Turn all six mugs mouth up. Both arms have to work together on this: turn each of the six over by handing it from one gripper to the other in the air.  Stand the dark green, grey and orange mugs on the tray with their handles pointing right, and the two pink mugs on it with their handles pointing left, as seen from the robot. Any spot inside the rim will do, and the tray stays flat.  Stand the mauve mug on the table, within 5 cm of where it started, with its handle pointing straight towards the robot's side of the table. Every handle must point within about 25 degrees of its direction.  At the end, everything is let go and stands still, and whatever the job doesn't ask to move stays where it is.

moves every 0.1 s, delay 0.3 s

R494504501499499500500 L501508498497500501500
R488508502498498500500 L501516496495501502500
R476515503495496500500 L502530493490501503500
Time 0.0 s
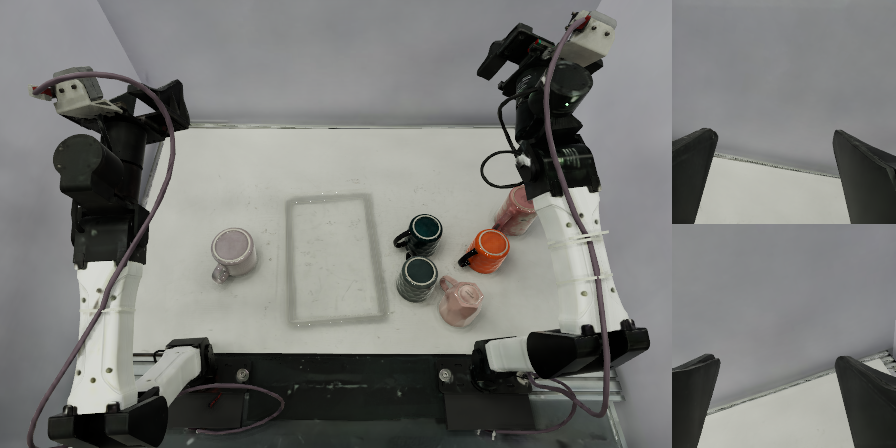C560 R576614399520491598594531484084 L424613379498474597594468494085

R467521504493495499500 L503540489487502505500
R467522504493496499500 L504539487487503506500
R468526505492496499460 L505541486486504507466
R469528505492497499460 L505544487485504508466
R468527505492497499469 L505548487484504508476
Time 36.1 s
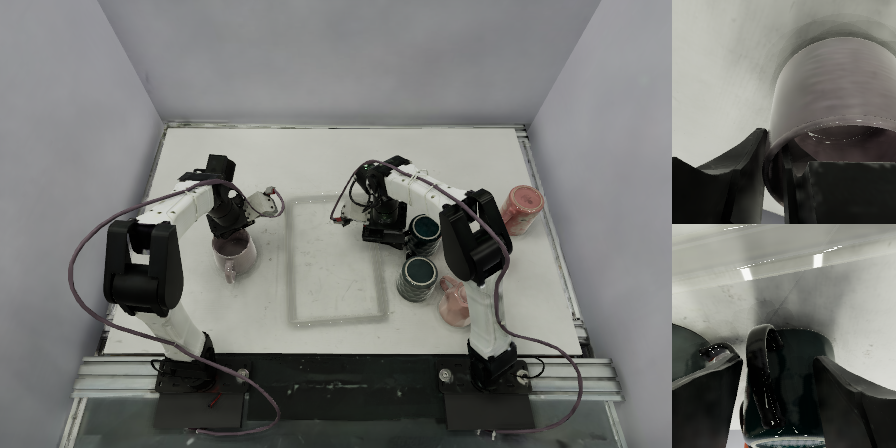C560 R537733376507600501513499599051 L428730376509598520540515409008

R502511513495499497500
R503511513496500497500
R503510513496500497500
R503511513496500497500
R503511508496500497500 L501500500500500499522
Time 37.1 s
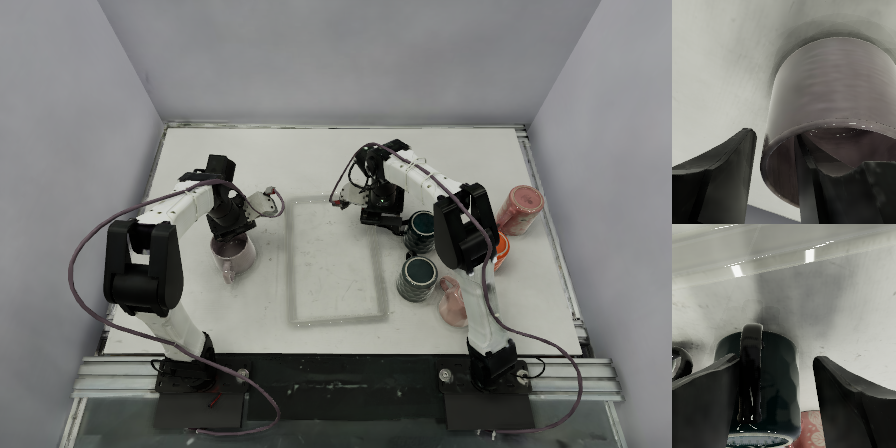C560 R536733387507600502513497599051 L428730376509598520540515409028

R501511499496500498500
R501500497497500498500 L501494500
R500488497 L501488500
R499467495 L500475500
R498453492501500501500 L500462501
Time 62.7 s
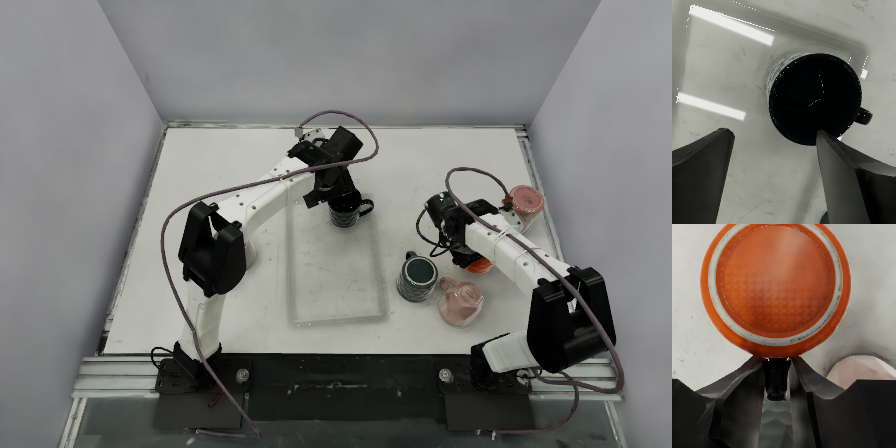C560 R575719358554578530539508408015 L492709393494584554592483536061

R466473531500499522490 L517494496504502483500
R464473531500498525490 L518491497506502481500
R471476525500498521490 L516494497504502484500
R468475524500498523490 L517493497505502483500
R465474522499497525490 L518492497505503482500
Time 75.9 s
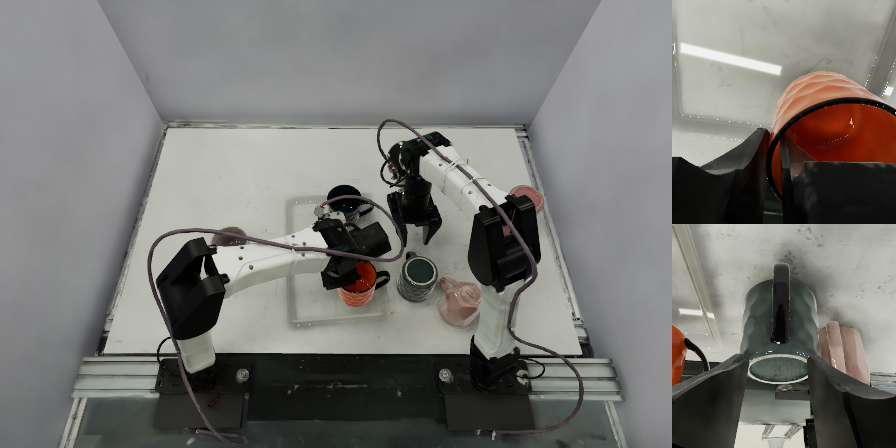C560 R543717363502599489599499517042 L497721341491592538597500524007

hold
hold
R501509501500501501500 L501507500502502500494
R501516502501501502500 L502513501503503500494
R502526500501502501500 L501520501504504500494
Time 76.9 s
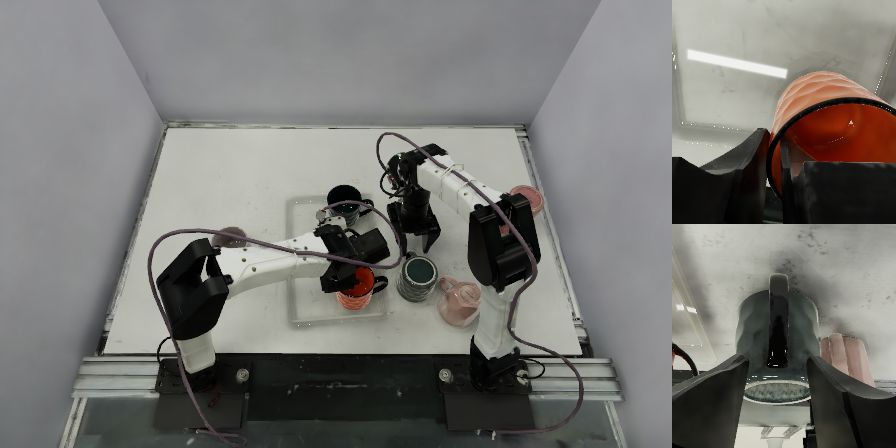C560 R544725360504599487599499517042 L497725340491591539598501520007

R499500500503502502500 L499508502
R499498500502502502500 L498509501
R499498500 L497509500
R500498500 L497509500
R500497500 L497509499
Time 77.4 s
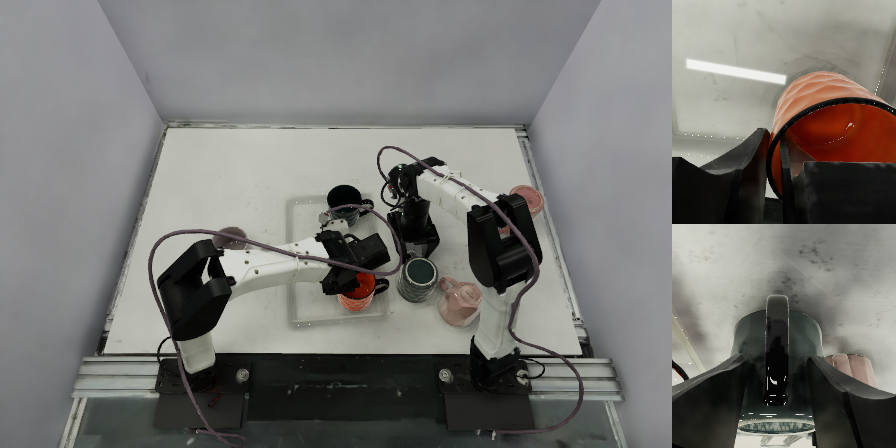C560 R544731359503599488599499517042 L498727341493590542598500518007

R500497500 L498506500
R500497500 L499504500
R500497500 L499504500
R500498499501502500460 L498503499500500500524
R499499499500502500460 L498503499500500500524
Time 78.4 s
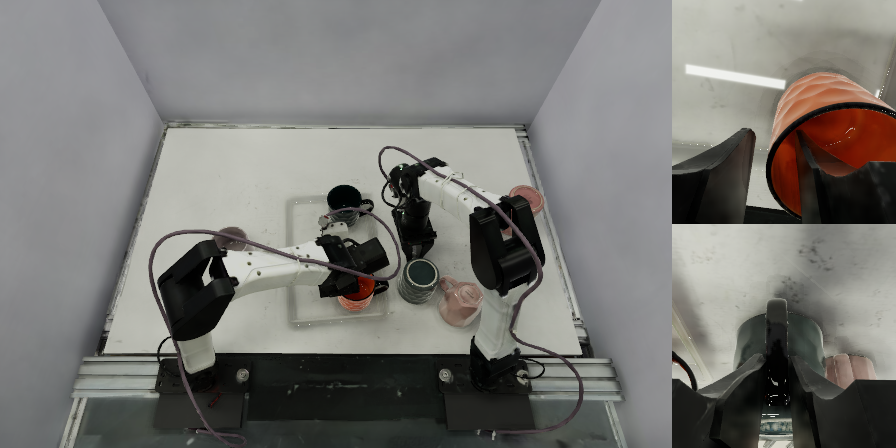C560 R544731359502599490599499515014 L497729341493589544599499517029

R500492499 L498491499
R500484499 L499482499
R498465503501500502490 L501468501499500498500
R497446507503500504490 L502458503498499496500
R494436514507501507490 L500461504495499494532
R495435515509501509490 L499465505492499491532
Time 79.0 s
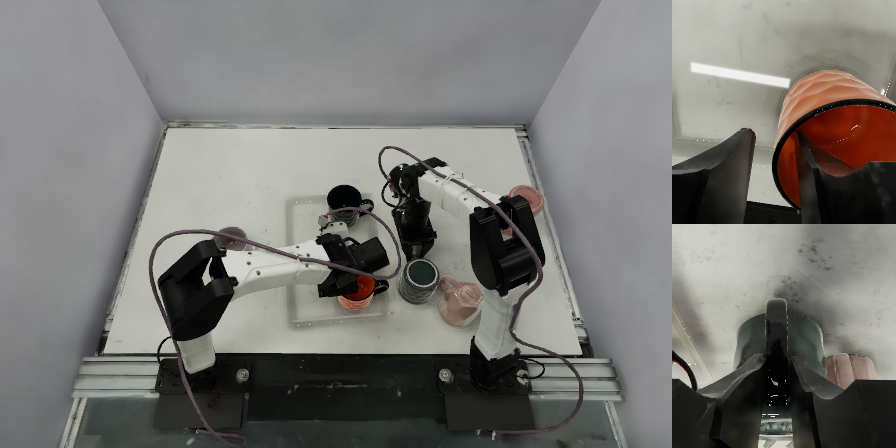C560 R544730359502599490599499515014 L497728341491590543598502517029

R497442513508501510490 L497472505490498490522
R497447512510501512490 L498476506488498487500
R494449513512500514490 L502477506487499484500
R494458510512499513490 L504479503489500485500
R491459510515499515490 L506476505488500483500
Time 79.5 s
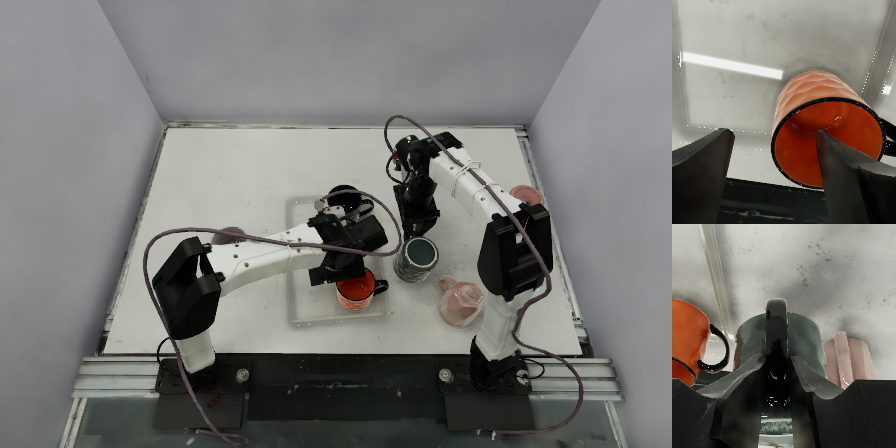C560 R541712366493600501599507513014 L497719344494592539598498521060

R488462510518499518490 L507474506487500480500
R484467509520498521490 L506472509485499477500
R482472510523498523490 L504472510484498476500
R479475511524497524490 L506471509484499474500
R477475514525496525490 L507470507484499473500
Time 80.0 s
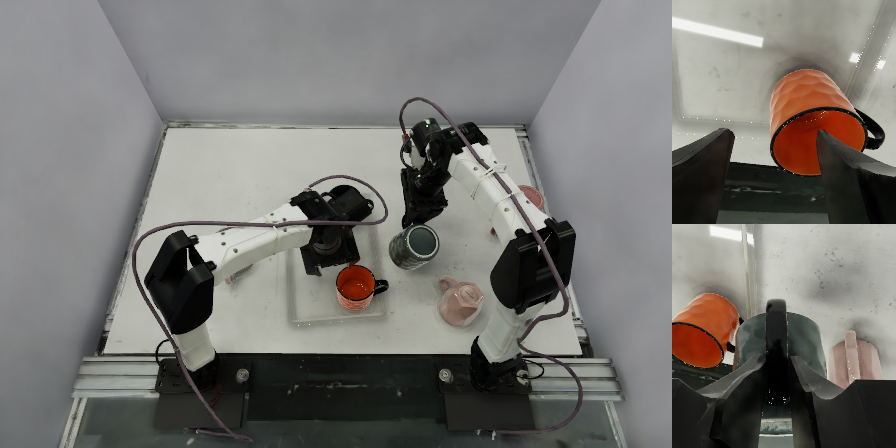C560 R539699367478597514597520513014 L495716348504597525596489527060

R476471518527496526490 L507470507484500472500
R476467521528495527490 L507470507483500471500
R476464522528495527490 L507471508483500471500
R475461522529494528490 L507473508483500470500
R475460521529493528490 L507475508482500470500
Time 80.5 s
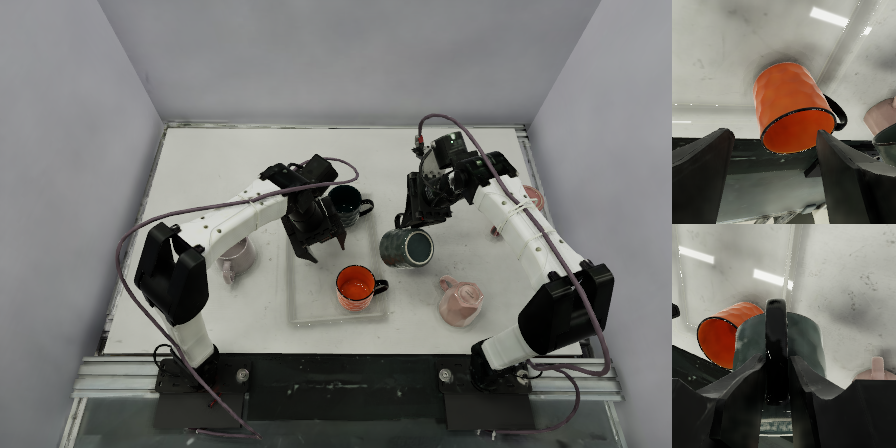C560 R536695364457585531590538521014 L492710355525596508588473538060

R475459520529492529490 L506474508482500469500
R476455519530492529490 L508471509482500469500
R476451518531491529490 L509468510483499468500
R476446517532490528490 L510466509483499467500
R477442516533490528490 L511465509483499467500
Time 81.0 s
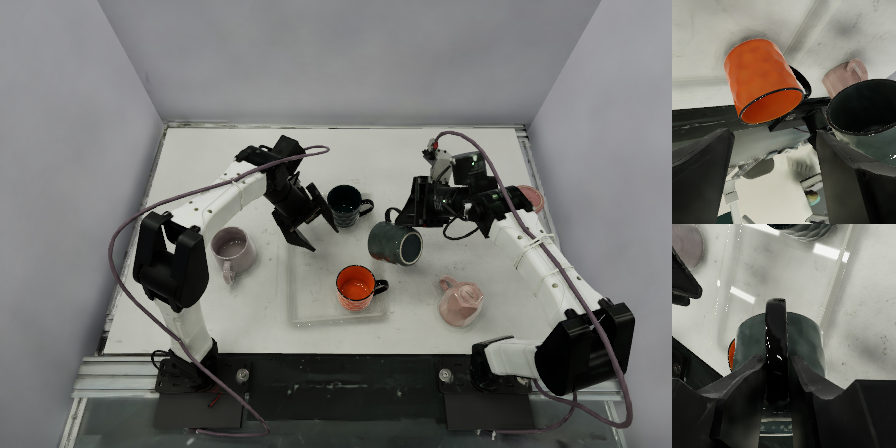C560 R531692364437563545578553534014 L490706361550586493576460551060

R478441515533490527490 L511464510483499467500
R480441512532490525490 L511463511484498468500
R484444509529491521490 L509464508487498471500
R487446507527492518490 L508466506490499475500
R492452506523495514490 L506469504494499480500
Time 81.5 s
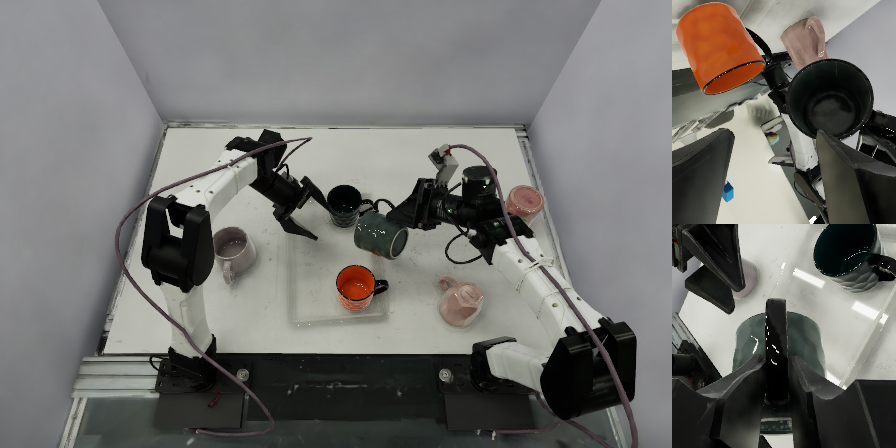C560 R526687365421535550560563550014 L491701367572567480561453564060

R495458506520496510490 L505473503496500484500
R497463506517498507490 L503477501497500487500
R498467506515498506490 L503480501498500489500
R499469506514499505490 L502481502499500490500
R499470506514499505490 L502482502499500490500
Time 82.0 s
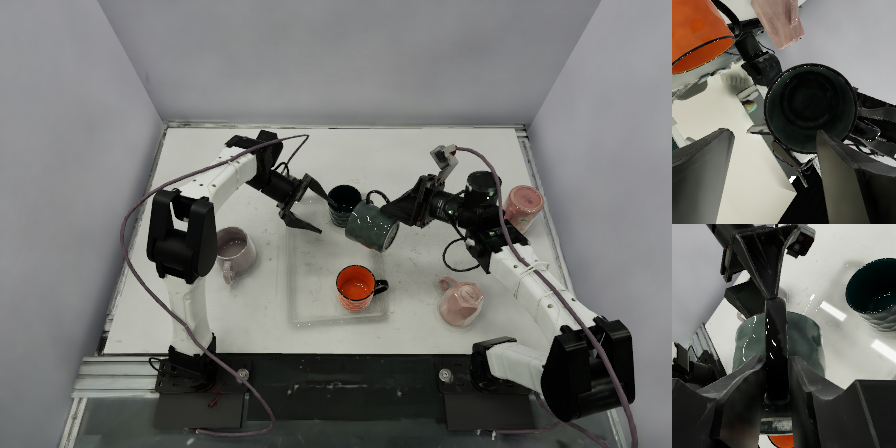C560 R522681366415518549548563561014 L493697368581553476553451569060

R499472506513499504490 L502484502499500491500
R499475506512500504490 L502487501499500492500
R499479505510500503490 L502492499498500495500
R499483505508500502490 L502495499499500497500
R499487504506500501490 L501498499
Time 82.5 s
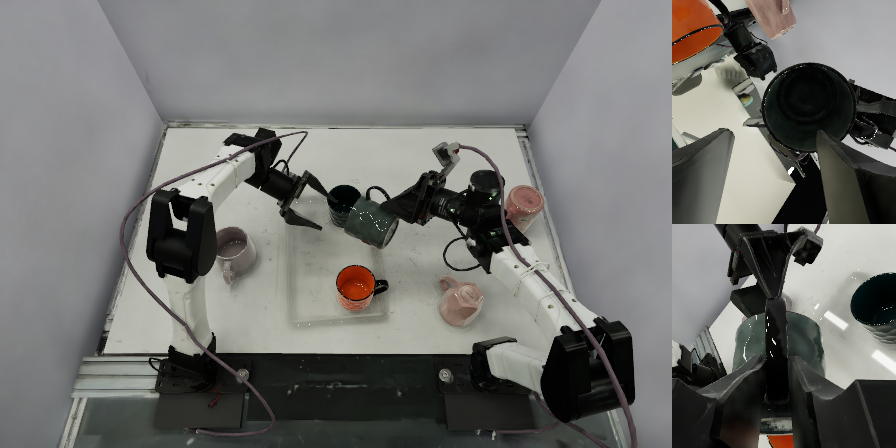C560 R522678366414513549546562564014 L493694369584549476550448569060

R500491504504501501490
R500493503
R500496503
R500498502
hold
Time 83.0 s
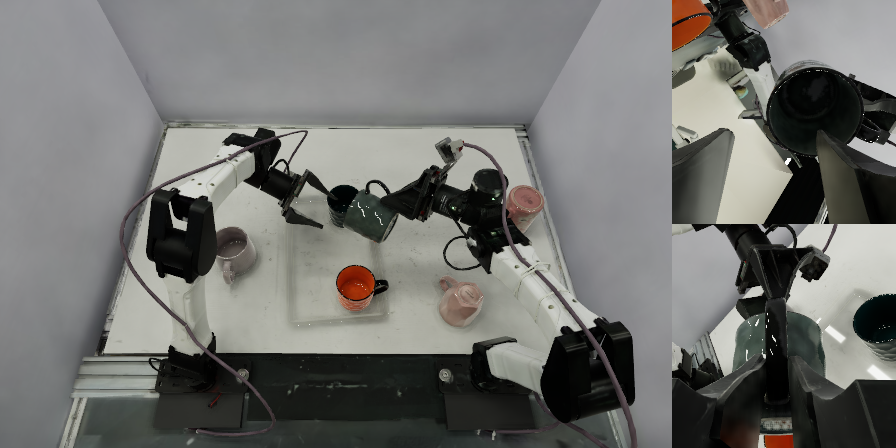C560 R522674367413508549544558569014 L493692369586545475548447570060

hold
R501502501
R500502501
R500502501
hold
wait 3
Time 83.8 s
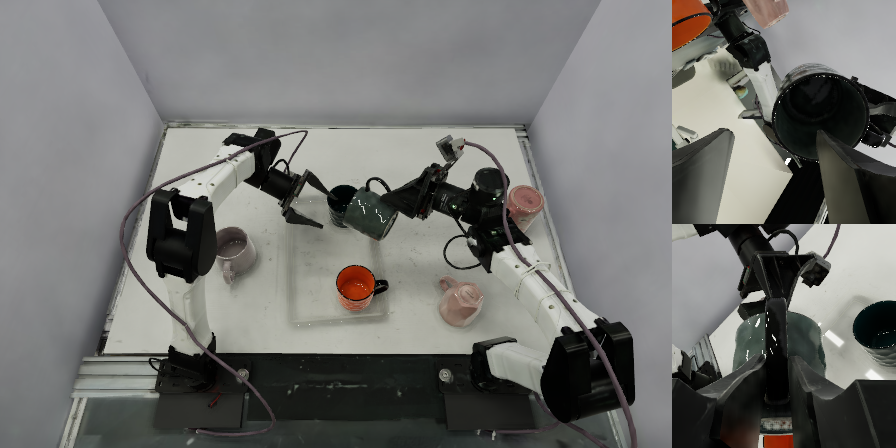C560 R522672367413506549544557570014 L493692369586545475548447570060

hold
L508500495
L517500491501499500500
L526499486
L533495483505499499500
L534490485507499498500
L530491490508498498500
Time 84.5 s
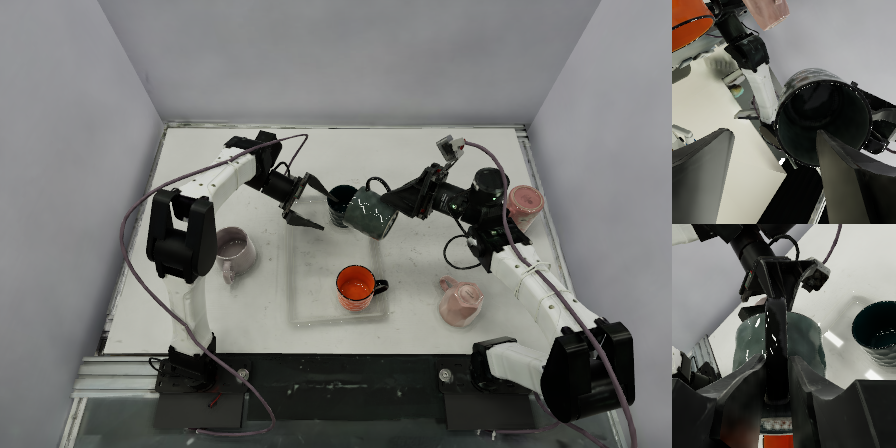C560 R522673367413506549544557569014 L495695368586545475547450573060

L524493496507497499500
L520495498507497499500
L516496500507497499500
L512495500507497499500
L509493502506498499500
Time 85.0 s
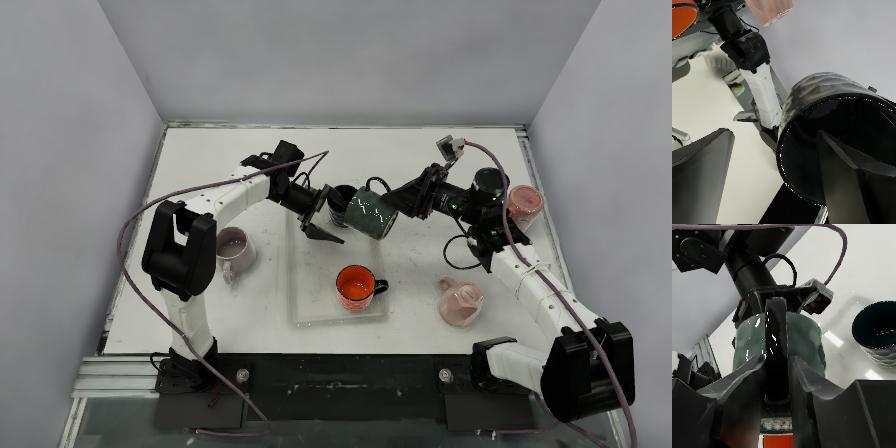C560 R522673367413506549544557569014 L505694360586544474548449572060

L506493503506498499500
L505493502506499499500
L504493501506499499500
L504494500506500499500
L504494500506500499500
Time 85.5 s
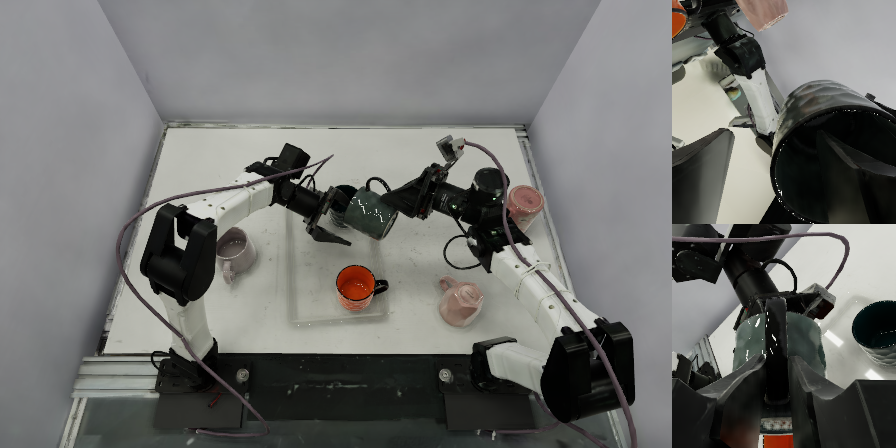C560 R522673367413507549544557569014 L508694359586545477546449573060

L503494500506500499500
L503494500505500499500
L502496500504500500460
L501499501502500500460
L500501501500500500460
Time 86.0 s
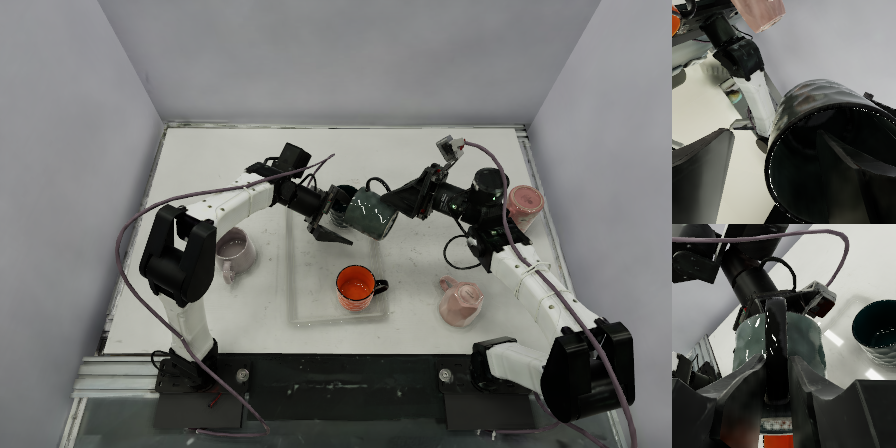C560 R522673367413507549544557569014 L509694360587545478546447571060

L500501501500500500477
L500501501499500500483
L500499501500500499492
L501498502501501498493
L501498502502501498493
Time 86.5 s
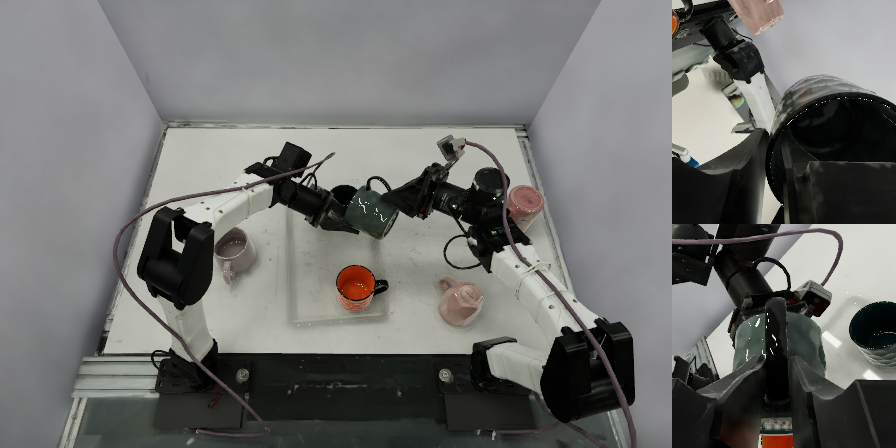C560 R522673368414507550545557569014 L510693359586546479546446571008

R500501500499500500540 L501498501
R500501500499500500540 L501498501
R500502500499500500535 L501498501
R501504500 L501497500
R501505500 L501497499
R501504500 L501498499
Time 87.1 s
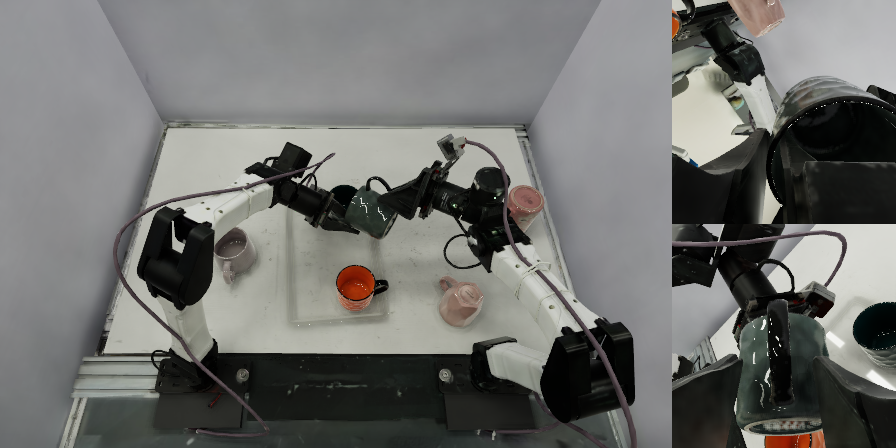C560 R522672367413506550544558569052 L510693359586547480546446570007

R500504500 L501498499
R506500499 L498498501
R512496499 L495498503
R520496497498500496500 L489500507501499502494
R526495494496500493500 L484501511502498505494
R523504488493500489488 L482504516506495511494
